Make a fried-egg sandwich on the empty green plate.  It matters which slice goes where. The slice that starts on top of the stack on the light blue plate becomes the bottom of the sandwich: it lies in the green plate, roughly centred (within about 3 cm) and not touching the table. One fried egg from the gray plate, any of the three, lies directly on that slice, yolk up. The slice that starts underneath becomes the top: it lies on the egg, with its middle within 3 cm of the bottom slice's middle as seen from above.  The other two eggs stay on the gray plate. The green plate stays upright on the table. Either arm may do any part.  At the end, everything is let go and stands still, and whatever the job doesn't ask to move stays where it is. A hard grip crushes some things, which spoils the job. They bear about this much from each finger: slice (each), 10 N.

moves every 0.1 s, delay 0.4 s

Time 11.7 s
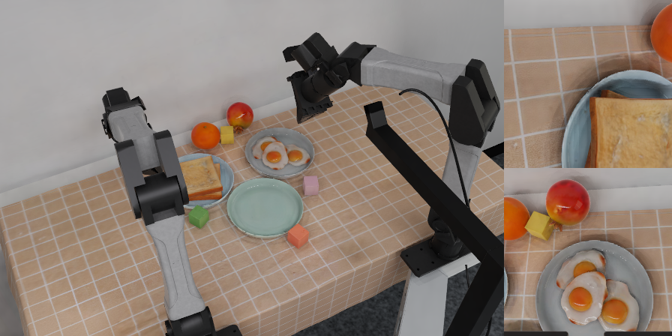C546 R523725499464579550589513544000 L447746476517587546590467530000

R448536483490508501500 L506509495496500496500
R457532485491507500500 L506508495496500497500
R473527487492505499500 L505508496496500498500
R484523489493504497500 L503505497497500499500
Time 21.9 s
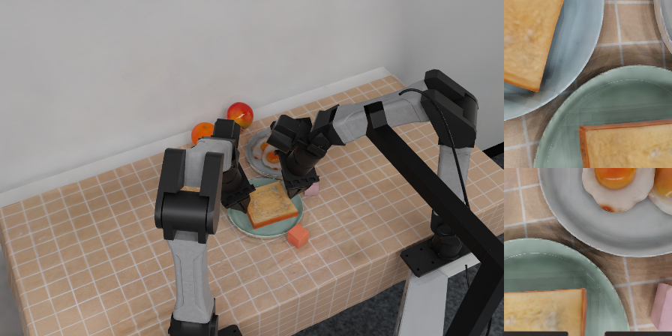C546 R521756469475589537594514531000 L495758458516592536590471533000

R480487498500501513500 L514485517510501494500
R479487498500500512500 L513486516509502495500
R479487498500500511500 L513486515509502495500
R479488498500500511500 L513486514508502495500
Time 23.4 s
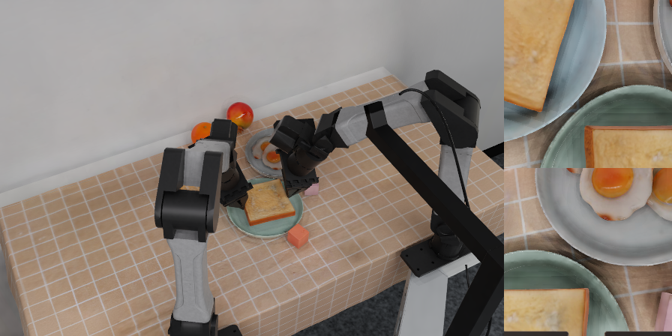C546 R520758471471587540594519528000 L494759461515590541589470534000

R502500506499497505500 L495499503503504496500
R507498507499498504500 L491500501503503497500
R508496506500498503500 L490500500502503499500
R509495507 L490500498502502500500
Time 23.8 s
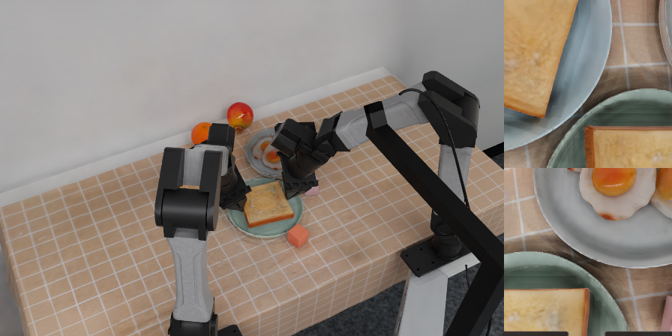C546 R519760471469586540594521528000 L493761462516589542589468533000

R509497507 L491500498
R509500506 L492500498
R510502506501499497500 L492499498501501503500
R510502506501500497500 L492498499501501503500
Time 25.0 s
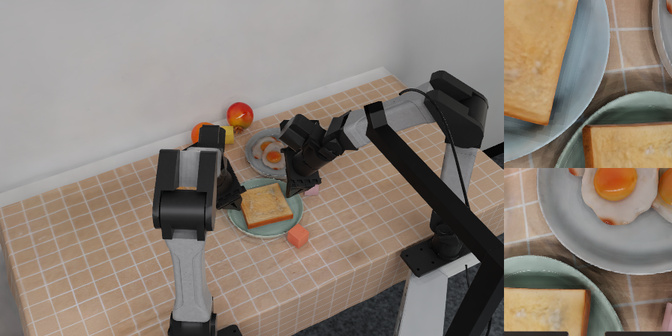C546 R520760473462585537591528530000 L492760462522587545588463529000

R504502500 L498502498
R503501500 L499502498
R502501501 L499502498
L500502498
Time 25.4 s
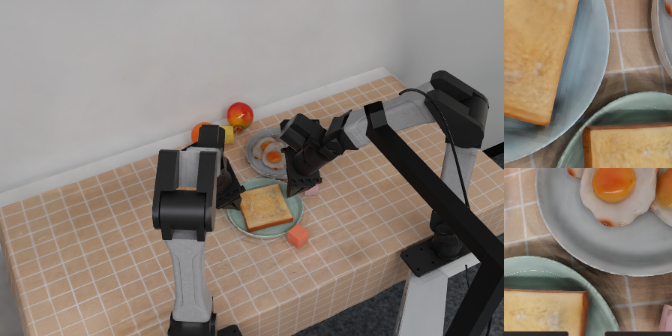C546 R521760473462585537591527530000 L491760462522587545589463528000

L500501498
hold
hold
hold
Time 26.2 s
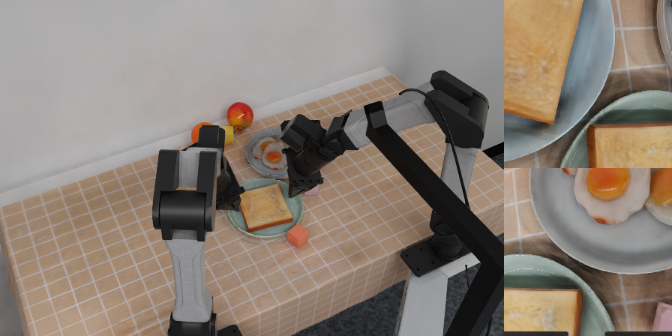C546 R521760473464585537592526530000 L491761462521587544589464529000

R505469503 L493467500
R501464511501500499514 L488459506503501500500
R497462518502501497506 L483457510504503500500
R489479538505504490536 L466470519502507501500
R486499553507506483526 L451484524500511502500
R486519559508507478540 L438498531498515504500
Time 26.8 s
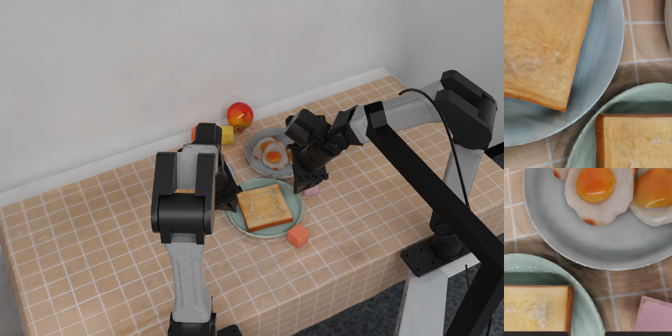C546 R525755473466586538593525529000 L489757460520589542589466531000

R491529557507507476539 L433511532496518505500
R499521536505504481530 L438515528496520504500
R501509519504502489511 L443513527497521504500
R503502506502500494500 L462508518498518502500
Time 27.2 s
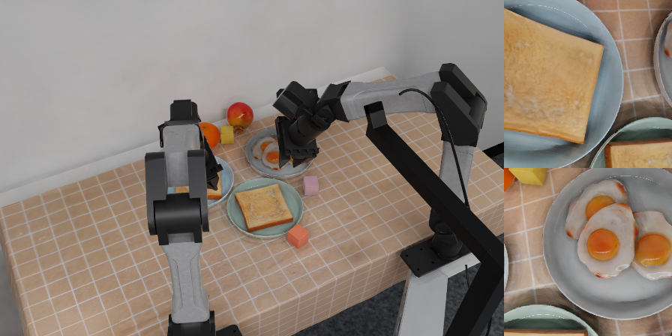C546 R519745484469585544594521526033 L478747466519587546590466528000

R500500502501500497500 L479505512499515501500
R496500502 L497504502498510499500
R494500502 L505504500498507498500
R493501502 L506505501499505497500
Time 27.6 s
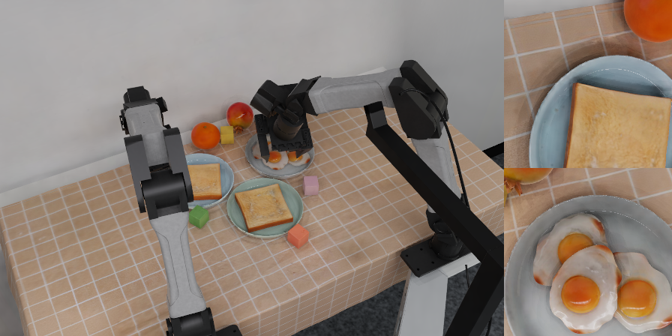C546 R517753498489586550598501520075 L454750477518590540594472519000

R496504501 L505505504499504498500
R498505499 L505504505500503498500
R499504499 L504504506
L504504505
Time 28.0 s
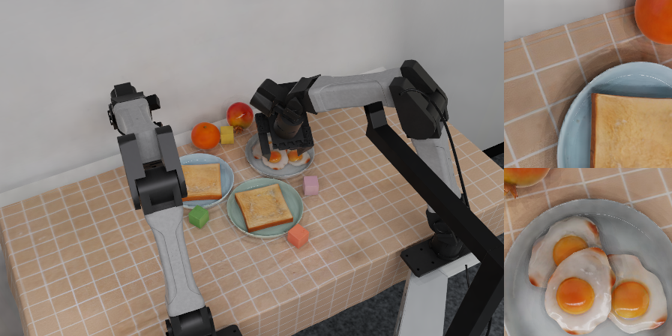C546 R518752498491586551598499520075 L447750479520590538596475510000

L503502504
L502500504
L502499503
L501499502
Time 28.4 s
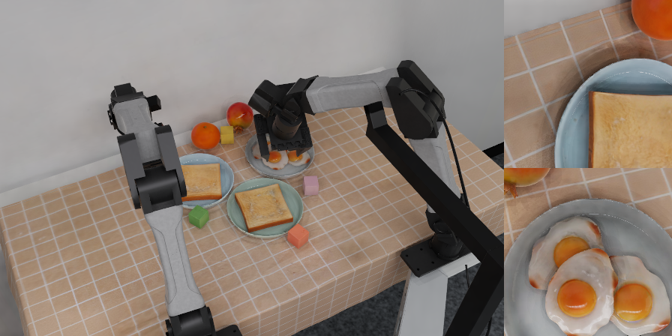C546 R518753499491586551598498520075 L447751479522591537596474509000

hold
hold
hold
R498500508
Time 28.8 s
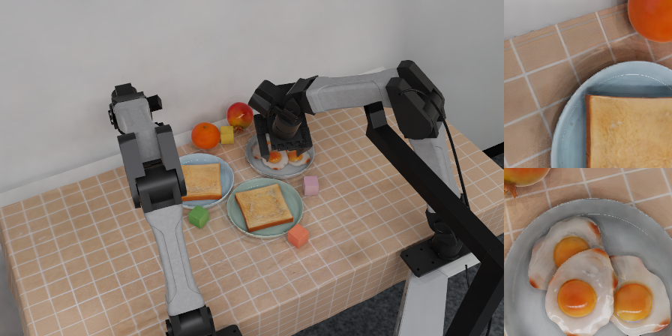C546 R518753499491586551598498520075 L448751480523590537596473507000

R496501516
R493506529
R494512539499501500500
R496516539
R496517532499501500500
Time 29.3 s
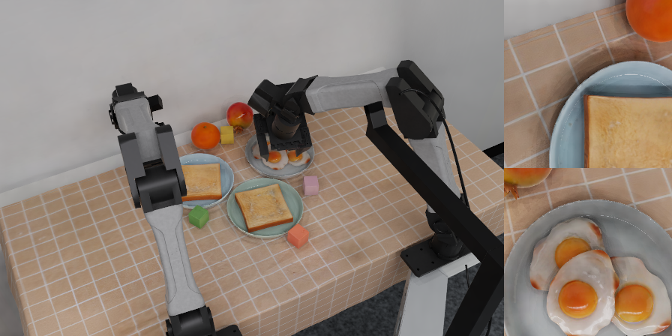C546 R517753499491586551598498520075 L448751480523590537596473507000

R496512517
R495506506
R495501502
R495500501
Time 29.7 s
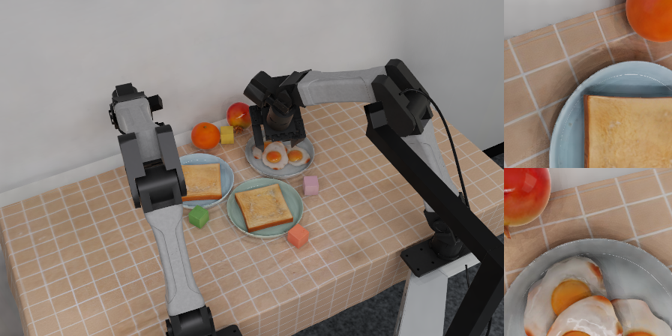C546 R515756511493585551598497518075 L448751480523590537596473507000

R495500500
R495500500
R496500500
R497500500
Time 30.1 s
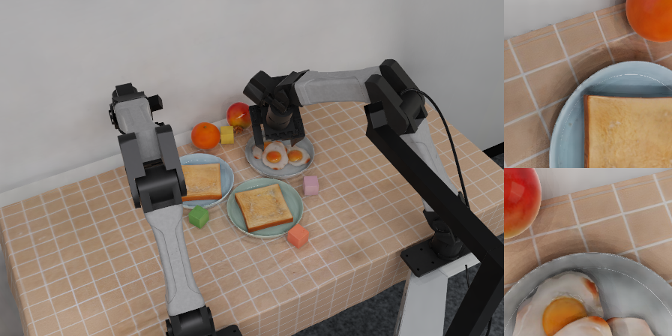C546 R515759514494586551598496518075 L448751480523590537596473507000

R497500500
hold
hold
hold
hold
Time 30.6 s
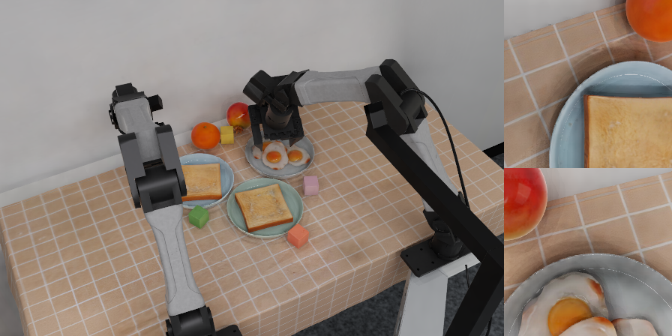C546 R514758514493586551598498518075 L448751480523590537596473507000

R501503500
R501506500
R501512500
R502517499
R504520497
R506520496
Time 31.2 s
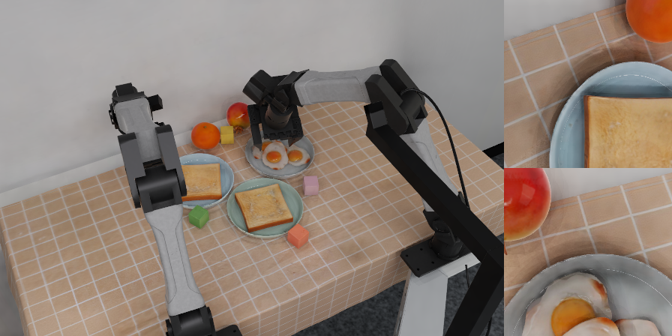C546 R514758514492586551598499519075 L448751480523590537596473507000

R507516496498500497500
R506511496
R506508496
R506508496
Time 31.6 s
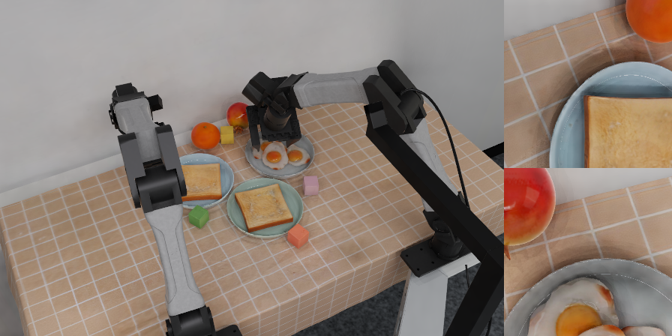C546 R512761515490585552598500519075 L448751480523590537596473507000

R506508496
R506507496
R504505497
R502502499
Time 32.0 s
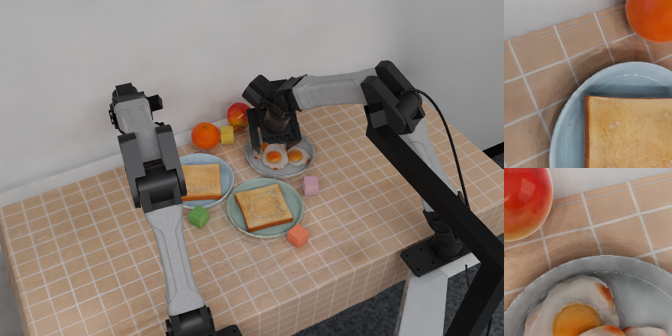C546 R513762514491585551598499519075 L448751480523590537596473507000

hold
R501500500500500500495
R501500500500500500495
R501500500500500500495
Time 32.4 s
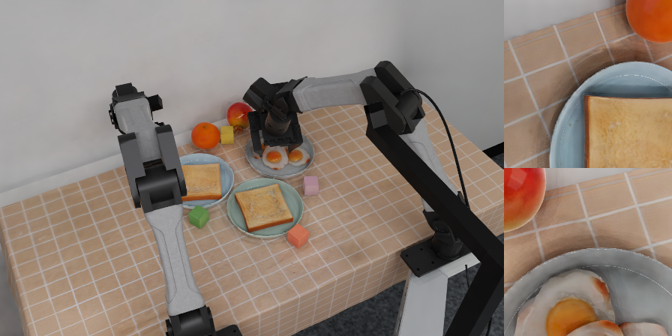C546 R514764514492586551598498519075 L448751480523590537596473507000

R501500500500500500495
R501500500500500500495
R501500500500500500495
R501500500500500500508
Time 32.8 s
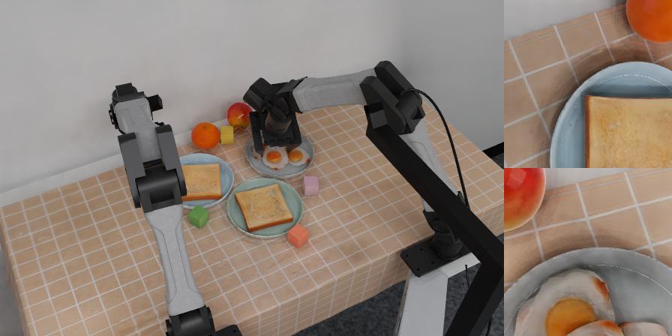C546 R514764514492586550598498519068 L448751480523590537596473507000

hold
hold
hold
hold
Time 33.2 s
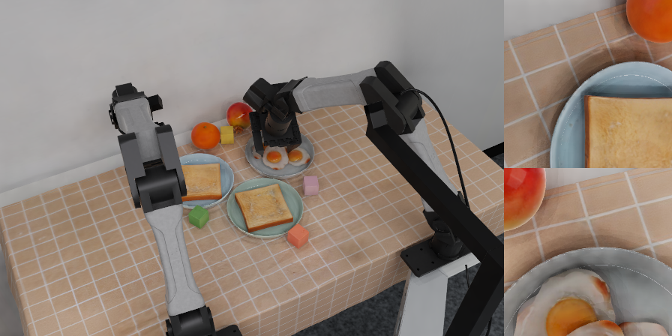C546 R514764514492586550598498519067 L448751480523590537596473507000

hold
R498491502
R495482505
R494467506
R491453508
R494453506
R499460502
R505478498498501498500
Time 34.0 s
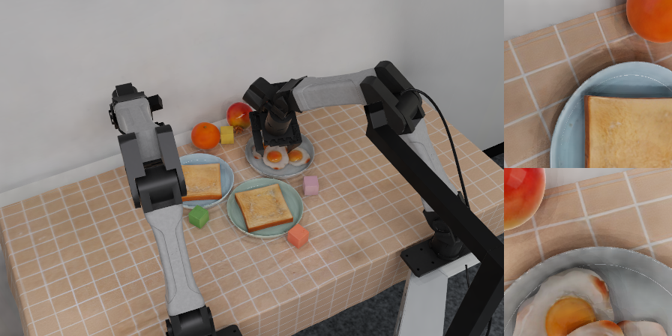C546 R514763514492586550598498519067 L448751480523590537596473507000

R507489496498501497500
R505492498
R502492500
R500491502
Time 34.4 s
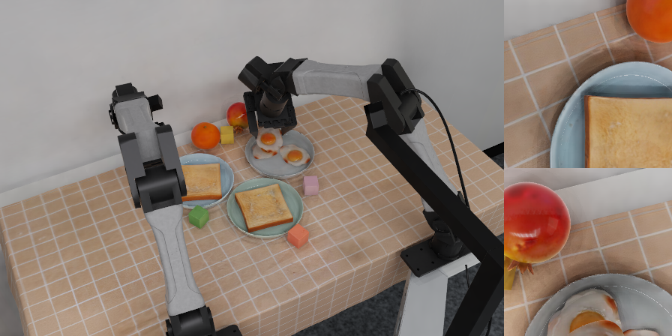C546 R510750516490585552598500519067 L448751480523590537596473507000

R499491502
R498490498
R496491492500501502500
R496493476498501501500
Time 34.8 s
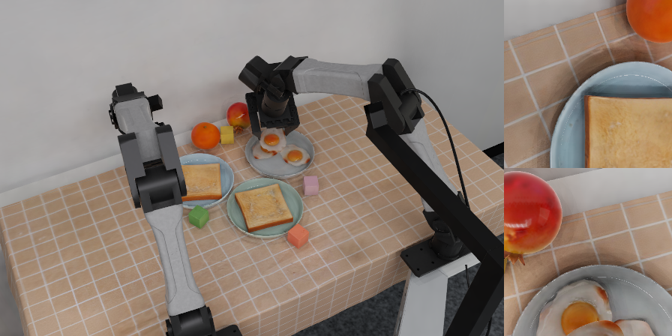C546 R512750515493586550598497519067 L448751480523590537596473507000

R495492462497502501500
R492491443496502501500
R492490428495503500500
R494488423495504501500
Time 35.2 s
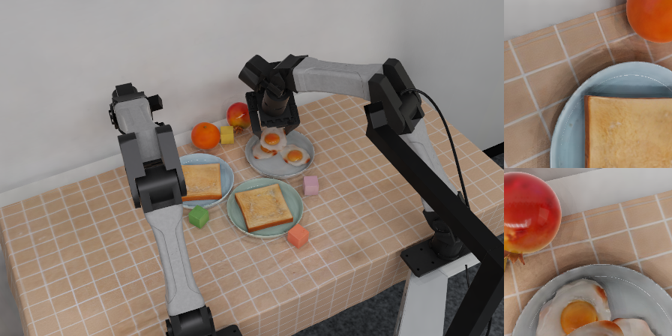C546 R512749514493587549598497519067 L448751480523590537596473507000

R496489425496505501500
R500491432496507500500
R501493439496507500500
R503501454497507500500
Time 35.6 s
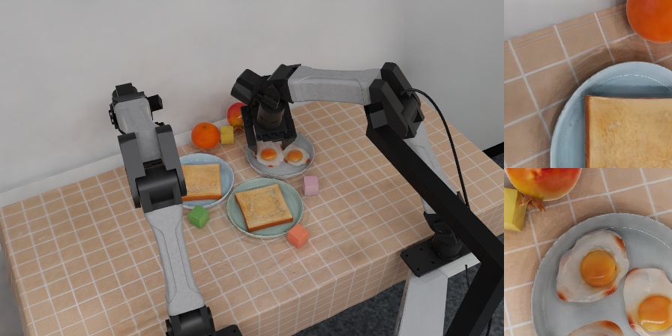C546 R509749498494589545598497520067 L448751480523590537596473507000

R504506466498507501500
R505513481499506501500
R503516490500504502500
R499515496501503504500
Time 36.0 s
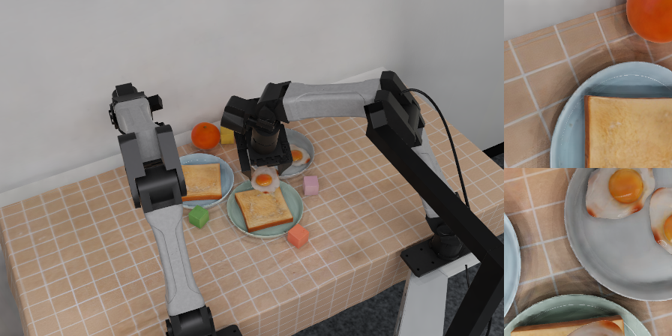C546 R506748478495591540598497519067 L448751480523590537596473507000

R495513499502502505500
R492506500502502506500
R492501500502502506500
R493499499502501505500
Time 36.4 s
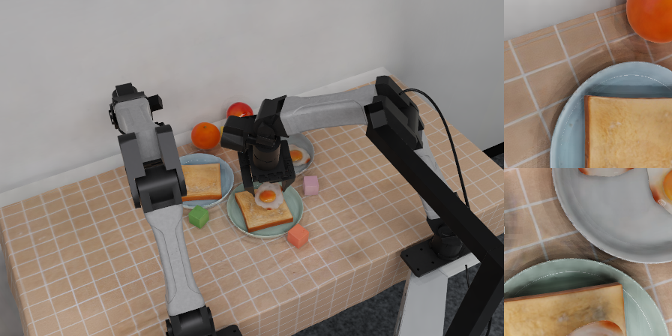C546 R509754470501593538599493515067 L448751480523590537596473507000

R496498499501501503500
R497498498501501503500
R498498498
R498498498
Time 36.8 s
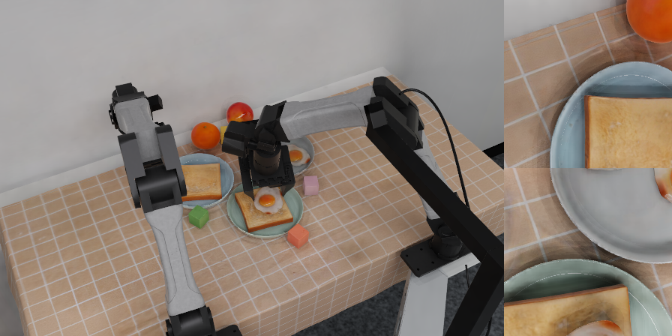C546 R508757470499592538599495514067 L448751480523590537596473507000

R498497498
R498495499
R498494499
R499495499
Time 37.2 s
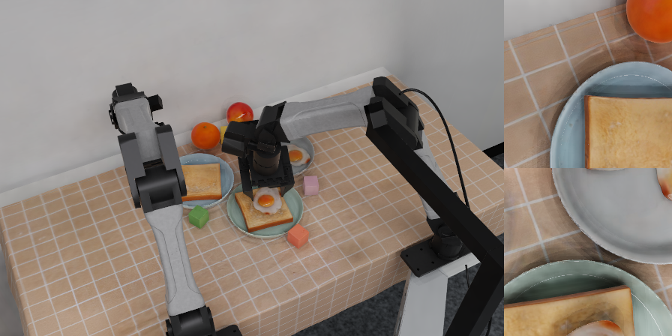C546 R508758470499592538599496514067 L448751480523590537596473507000

R500497500
hold
R501502501
R501502501
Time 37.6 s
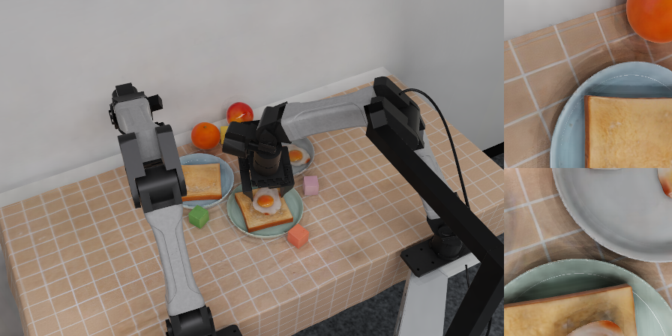C546 R508757469497592539599498513067 L448751480523590537596473507000

R501502501
R501502501
R501502500
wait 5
R500504501
R499506502
R498510503
R497513504
R498513504500500499514
R499513503500500498508
R500512503500500498506
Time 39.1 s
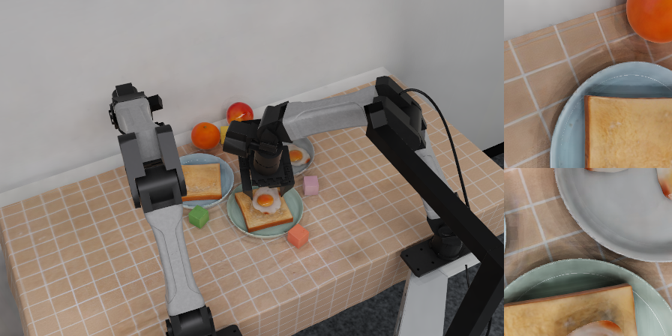C546 R507757469496592539599499513067 L448751480523590537596473507000

R500511502
R501505502
R501499502
R501487502
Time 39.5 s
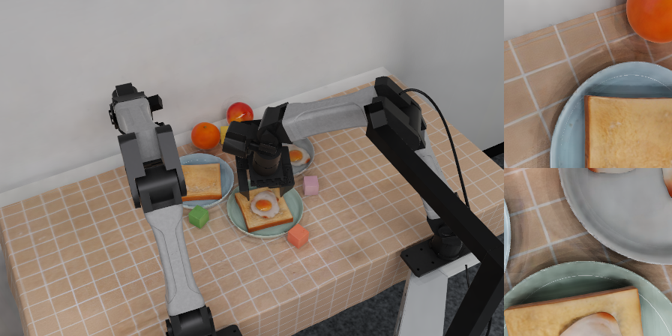C546 R506758470495592540599500513075 L448751480523590537596473507000

R501475501
R487472508500501503493
R477474514501502507493
R459484524502504514460
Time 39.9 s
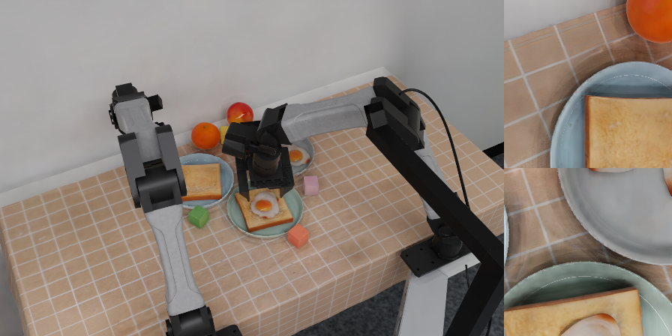C546 R506758470495592540599499513075 L448751480523590537596473507000

R447497533503505518462
R447506534503506518460
R449506530502505517467
R464501519501503513489
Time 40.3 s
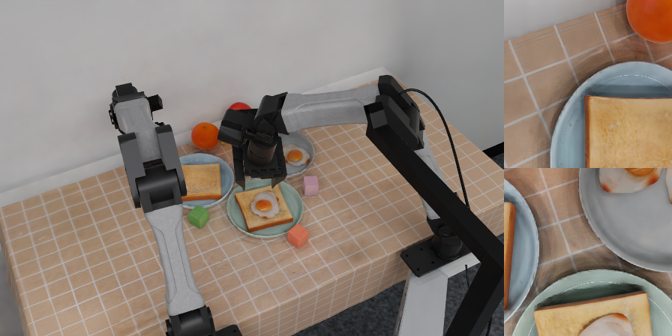C546 R501749472490591541599505513060 L448751480523590537596473507000

R475495511500502510500
R485493505500501507500
R490494504499501505500
R492495503499501504500
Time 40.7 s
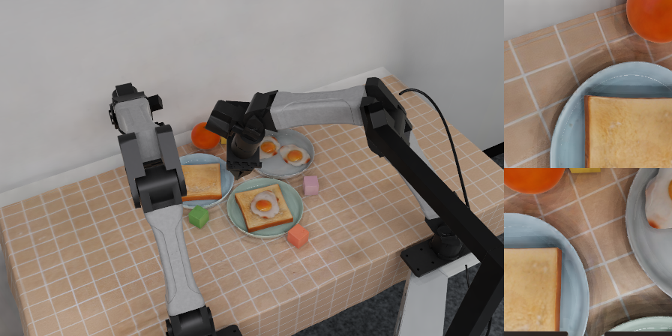C546 R488752480480587545598518508000 L448751480523590537596473507000

R493496503499501503500
R494497503499501503500
R496499502
R499503501
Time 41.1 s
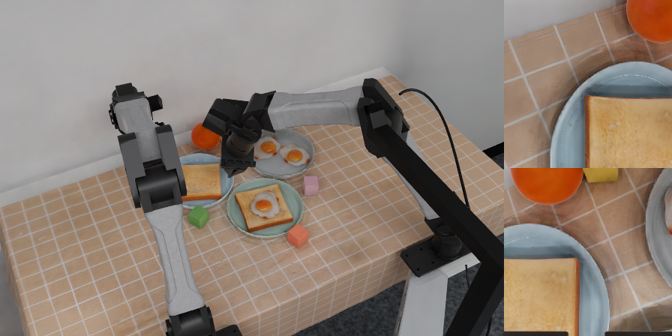C546 R485751482477585546597522508000 L448751480523590537596473507000

R501504500
R501503499
hold
hold
